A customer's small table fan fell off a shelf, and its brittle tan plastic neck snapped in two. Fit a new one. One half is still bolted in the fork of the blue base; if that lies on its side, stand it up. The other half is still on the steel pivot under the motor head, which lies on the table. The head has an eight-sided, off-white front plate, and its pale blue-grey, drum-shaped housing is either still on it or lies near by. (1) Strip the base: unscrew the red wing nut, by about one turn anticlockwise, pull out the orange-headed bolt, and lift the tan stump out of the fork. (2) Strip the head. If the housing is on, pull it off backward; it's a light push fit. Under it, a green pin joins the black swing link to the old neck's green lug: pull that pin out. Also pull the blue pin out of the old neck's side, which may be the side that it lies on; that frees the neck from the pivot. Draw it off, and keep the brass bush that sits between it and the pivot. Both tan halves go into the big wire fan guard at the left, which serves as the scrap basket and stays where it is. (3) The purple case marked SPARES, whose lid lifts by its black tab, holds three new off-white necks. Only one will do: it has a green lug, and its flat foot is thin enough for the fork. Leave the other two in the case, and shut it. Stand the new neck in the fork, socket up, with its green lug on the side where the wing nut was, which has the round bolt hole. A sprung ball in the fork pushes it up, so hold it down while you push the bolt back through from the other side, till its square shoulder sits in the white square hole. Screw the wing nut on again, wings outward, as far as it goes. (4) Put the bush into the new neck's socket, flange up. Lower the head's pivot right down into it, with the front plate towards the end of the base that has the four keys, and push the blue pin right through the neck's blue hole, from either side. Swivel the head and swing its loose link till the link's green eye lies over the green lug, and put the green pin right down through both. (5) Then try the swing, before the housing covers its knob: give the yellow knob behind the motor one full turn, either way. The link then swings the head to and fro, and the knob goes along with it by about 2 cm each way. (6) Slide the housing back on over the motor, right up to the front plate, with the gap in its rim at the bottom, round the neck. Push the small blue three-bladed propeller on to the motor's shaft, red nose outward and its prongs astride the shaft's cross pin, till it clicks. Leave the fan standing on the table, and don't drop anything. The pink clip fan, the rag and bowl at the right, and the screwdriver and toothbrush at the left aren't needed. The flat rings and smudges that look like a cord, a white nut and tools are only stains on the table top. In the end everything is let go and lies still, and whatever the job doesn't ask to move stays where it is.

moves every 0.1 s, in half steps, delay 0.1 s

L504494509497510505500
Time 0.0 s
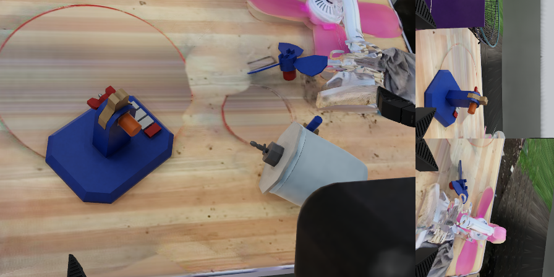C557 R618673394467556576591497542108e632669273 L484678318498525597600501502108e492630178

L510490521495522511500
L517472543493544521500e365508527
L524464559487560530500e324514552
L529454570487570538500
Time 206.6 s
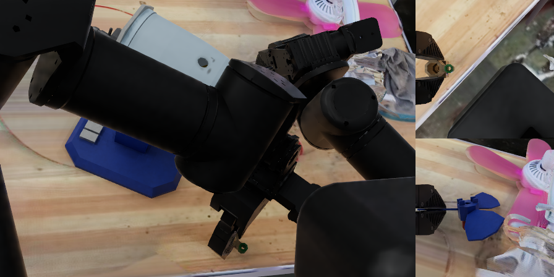C557 R573704416495583555541552425003e625655313 L554701331508600496439502420026e475596321

R468484495 L465420502500490492490e428472475
R462480495 L431416499497480485490e378478452
R461464493 L397422493495472478490
R465450490 L388422487493470476490
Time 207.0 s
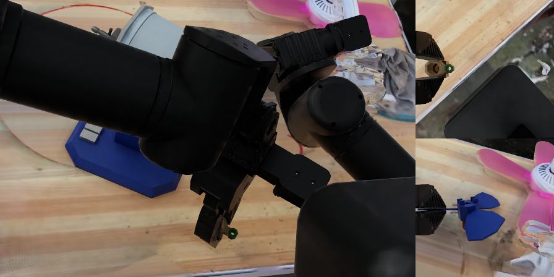C557 R567702414495584554541551425003e621655314 L544686330516599495448504415026e460592313

R468432489506496501498 L380424487491466475490
R467424484507494504498e511486515 L382424487492466473490
R469410474517480506498e545488502 L379426489492466473490
R469400464527468506498 L380428487491466475490
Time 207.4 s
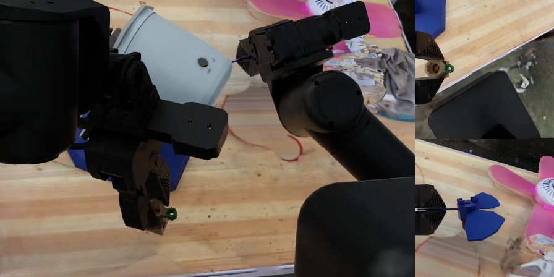C557 R560690410491582556543554428003e622654316 L520671327535594494470505405026e431592286

R472400453529462507498 L377436499495460476490
R471404448527462508498 L377442509499454477490
R474398453529462509498 L371456526501444480490
R472398453531462509498 L370462538503438480490
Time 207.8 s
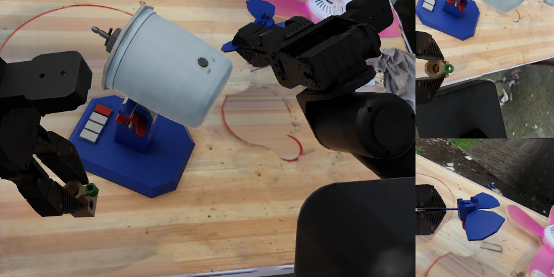C557 R553670401470569566556568453003e636652312 L495660326550586503500503400026e420600254

R474398453529462509498 L366472549504430482490
R474400451529462509498 L364480557506424485490
R476396453531464509498 L361484559507422487490
R474400451529464507498 L360484556507422489490
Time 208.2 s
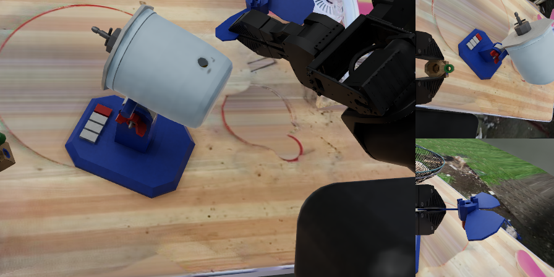C557 R546651391447553566560579484003e649646309 L469655336552580531549502413026e421607235

R474410445528462511498 L360482556506422493490
R476418441529460515498 L362482557505422495490
R482450426527460518498 L371492561505426495490e500518510
R485474414524458522498 L377502562505428497490e497512524
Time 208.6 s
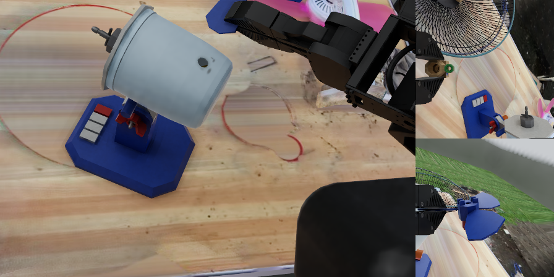C557 R539633378425533557551584517003e660639305 L441653348530576558588501453026e422610230

R486504400520454527498 L392520568503434497490
R487516396520454529498 L402534572500438498490
R485524394522452530498 L412558580498440498490
R481518395525450532498 L419574586496442499490
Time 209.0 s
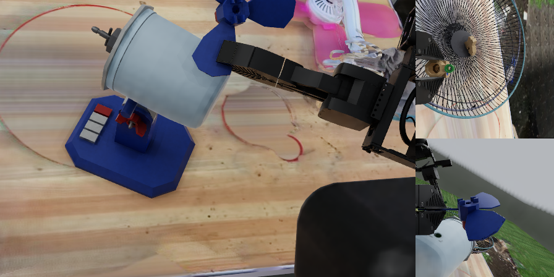C557 R535630358405506531520587546003e671633295 L420658362501574567600499499026e421609238

R477522396531448536498 L421588585494444499490
R470524397537446537498 L422594583494446501490
R468534407541448534498 L420598582493444503490
R467536419546450533498 L421598585493444503490
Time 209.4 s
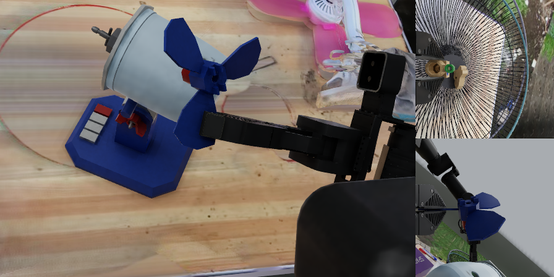C557 R530635335403478490477571566003e666641293 L406673381476575561592497539026e421599258

R474530443535464524498 L442590557495462503490
R479518465523478516498 L462580530497480503490
R491504484512490509498 L479556510500490502490
R497498495505496503498 L491532504
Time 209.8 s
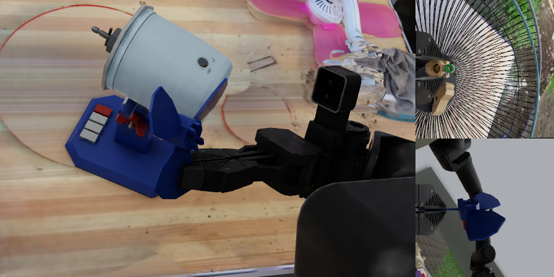C557 R525640324412470463452551572003e654651297 L397690391462577552581500559026e427599280

L495512503502500500522
L497500503500500500522
L497494505502500500518
L497494503502500500508
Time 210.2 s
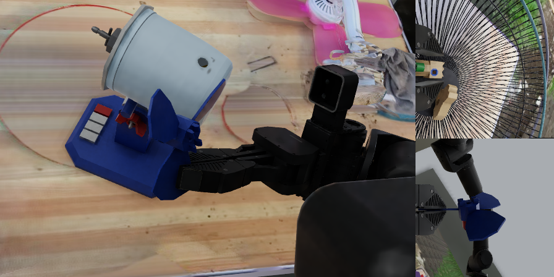C557 R525640324413470462451550572003e653651298 L396694391462577551580500560042e427601282

L497494503
L497494503
L497494503
L497494503
L497494503
L497494503
L498496502
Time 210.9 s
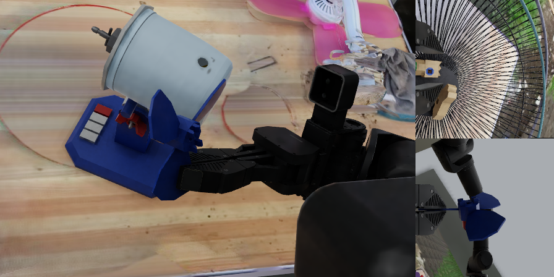C557 R525640324413470461451549572003e653651298 L396694392462577552580500560046e427601282

hold
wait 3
L503480497
L508462492
L529432480506508499500
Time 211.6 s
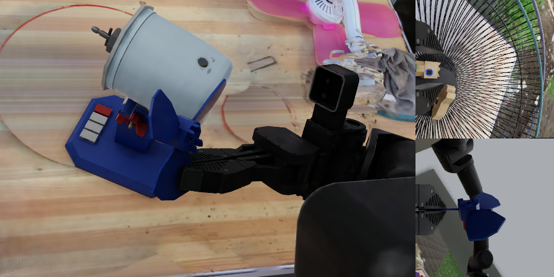C557 R525640324413470461451549572003e653651298 L396691391461576552580500560046e426600279

L550414470513516499500
L585420460529536498500
L617434455543554500500
L630452442544560498500
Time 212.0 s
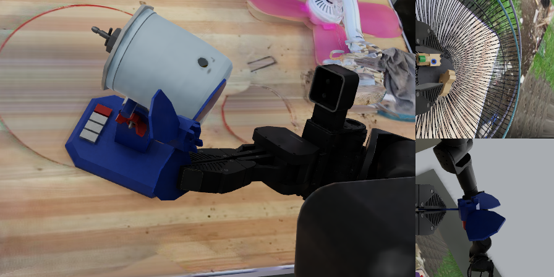C557 R525640324413470461451549572003e653651298 L407675385472566569590494543046e421601259

L630450443541562499500
L624446444539562501500
L620448443538564503500
L618450443536566506500
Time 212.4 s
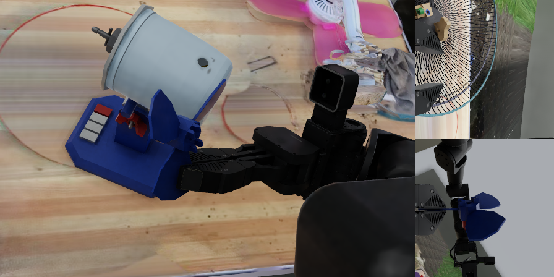C557 R525640324413470461451549572003e653651298 L433664374510541591599489494046e422612234

L616456440533566510500
L614454442532566513500
L612456441531566517500
L611456443532566524500
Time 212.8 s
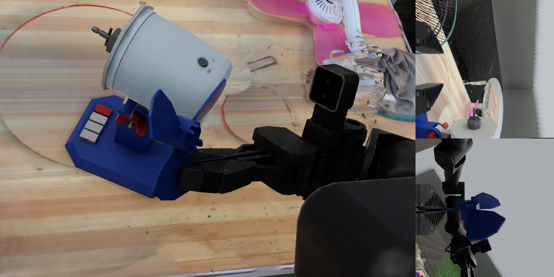C557 R525640324413470461451549572003e653651298 L459653361552522583584505446046e423615229

L613452446533564528500
L613452446531562534500
L613450446530560538500
L615444446531556544500
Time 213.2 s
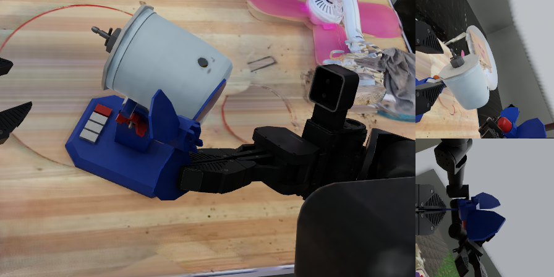C557 R525640324413470461451549572003e653651298 L482644349580521555547535419046e421611237

L617442445532552546500
L614442448532546546500
L608446449532542546500
L581458459525532534500
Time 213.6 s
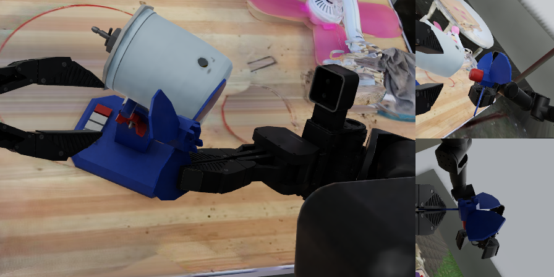C557 R525640324413470461451549572003e653651298 L505634338586541532501561421046e420607243

L556470472517522524500
L525488487508510512500
L511494496
hold
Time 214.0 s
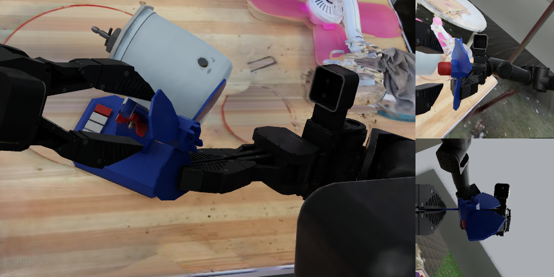C557 R525640324413470461451549572003e653651298 L514629333583550526482567428046e419602248

hold
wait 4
L514508503
L529516509
L532520505
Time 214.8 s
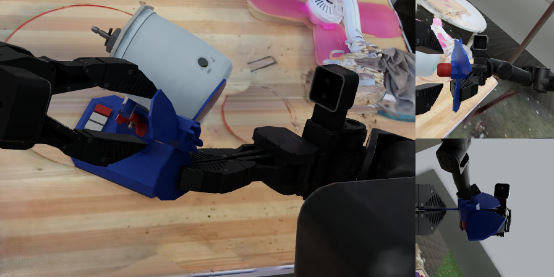C557 R525640324413470461451549572003e653651298 L516630335583549526482568429046e419601249

L530520505
L516512502498500500465
L507506497498500502465
L500502498500500500473
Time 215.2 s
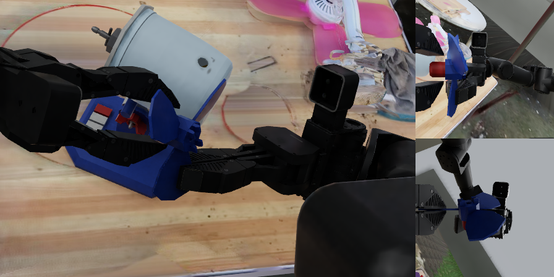C557 R525640324413470461451549572003e653651298 L521633336583550526482567428032e420599253

L500498498500500500489
L500498498500500500489
L500498498500500500489
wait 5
R500500502498500500520
R500500502498500500520
R498502502500500500516
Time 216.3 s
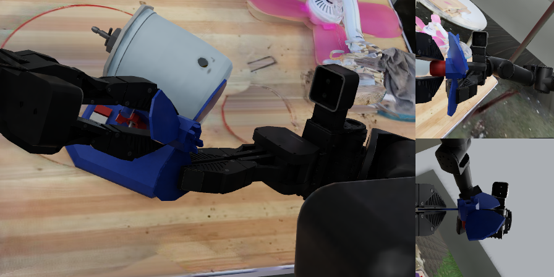C557 R525640324413469461451549572010e653651298 L521633335583550526482567428024e420599253

R498502502500500500507
hold
hold
hold
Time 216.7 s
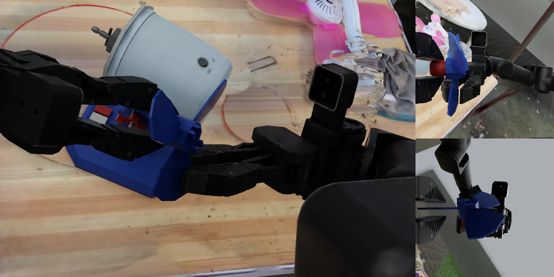C557 R525640324413469461451549572021e653651298 L521633335583550526482567428024e420599253

hold
R513506505
R524510510
R545516527505510495500
R559518540510516492500
R552510559525540479500
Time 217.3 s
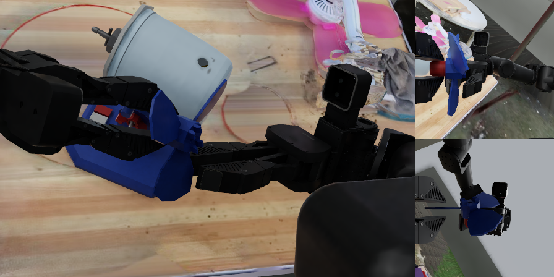C557 R531642327411471463454549574021e658647296 L521633335583550526482567428024e420599253

R541502573538562468500
R544496578545568463511 L491490510502498502490
R547502582543566463511 L481480520503498505490
R544532578543566463516 L460464542504494511490
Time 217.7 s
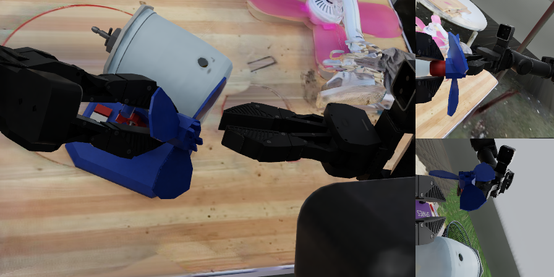C557 R540643345400498502502530595026e673633290 L520632336582551526481567428024e420598253

R540564569543566463511 L445454559505492515490
R513558542528542478507e494530474 L438462582502494519490
R487538522513520489500e477558483 L435480596497496520490
R481514518505510497500 L433494604495494521490
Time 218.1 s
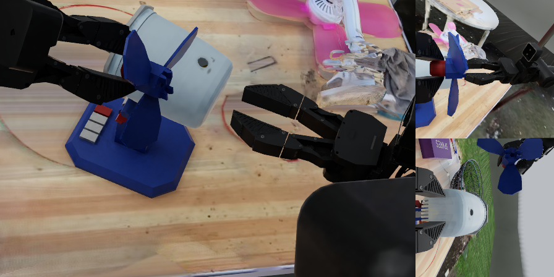C557 R545653358410514541541500591039e676628286 L509625349575559529476566428024e421592259

R481498510 L431500603493494523490
R488496506 L434502602493496523490
R495498503 L434504602493496523490
L440526591493494521490
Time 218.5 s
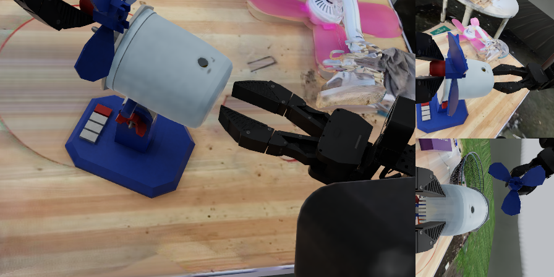C557 R542654360411513543544499590039e673635285 L496624368564572528468558425024e427583275

L449546581494494517490
L457580562492496517490
L463600553492496517490
L469612544493498515490
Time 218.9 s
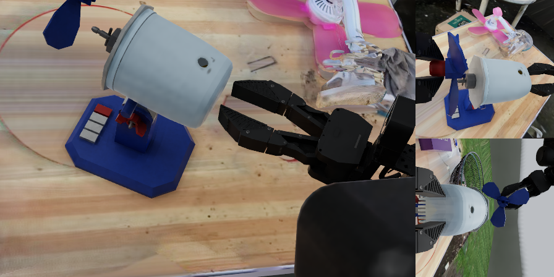C557 R542653360411513543544499590039e673635285 L487634383554580526463550422024e435582290

L470612542495498513490
L488584526496498509490
L505552507496498507490
L515522497
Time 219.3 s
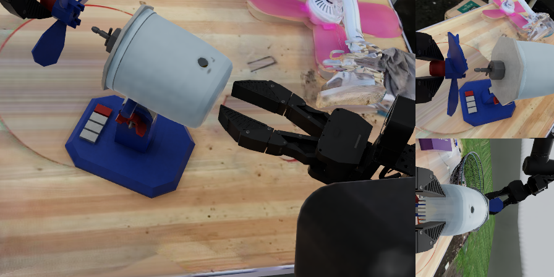C557 R542654360411513543544499590039e673635285 L483652390547585525460545420024e440587298

L516510491
L509502496
hold
hold
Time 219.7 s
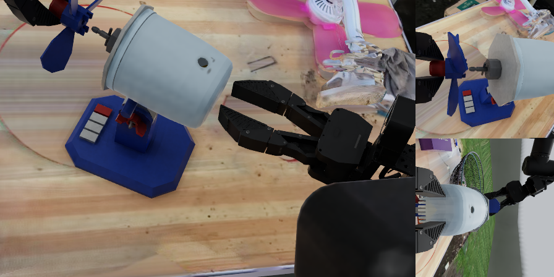C557 R542654360411513543544499590039e673635285 L486654389546585524459544420024e440587298

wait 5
R498500502 L509502496
R493500505 L519502490
R490498506 L519500490
R488498506 L512498492
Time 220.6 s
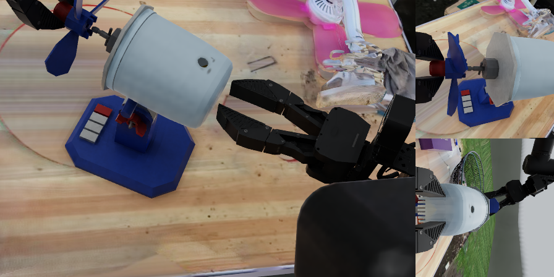C557 R542654361411514544544499590039e673636285 L488654388546586524460544420024e440586297

R493498503 L510498494
L510500494
L512500492
L514500491
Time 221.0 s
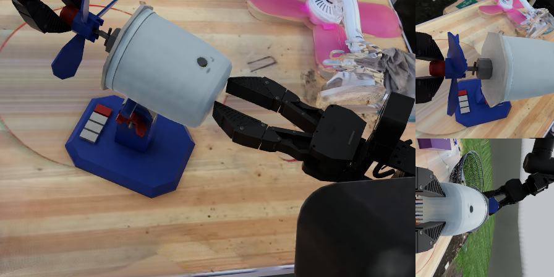C557 R541654362411514544544499590039e672637286 L490654387546586524460544420024e439585297

L512498494
L505498497
hold
hold
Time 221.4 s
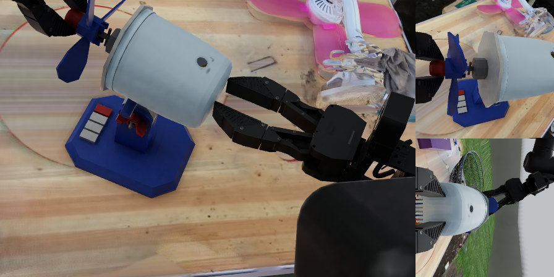C557 R541654362411514544544499590039e671637286 L491654386546586524459544420024e439585296

R498498500 L505498497
L509498496
R496500501 L512500494
R496500501 L514500493
R496500501 L512498492
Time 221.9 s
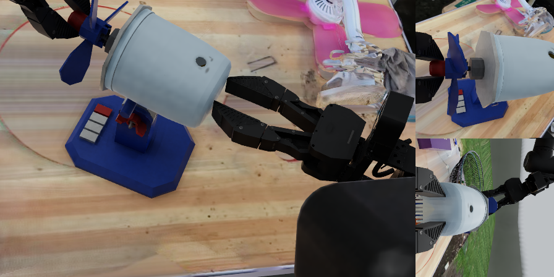C557 R540653362411513544544499590039e671637286 L492655386545586524460544420024e439585296

L512496494500500498490
L509496496
L509496496
L509496496
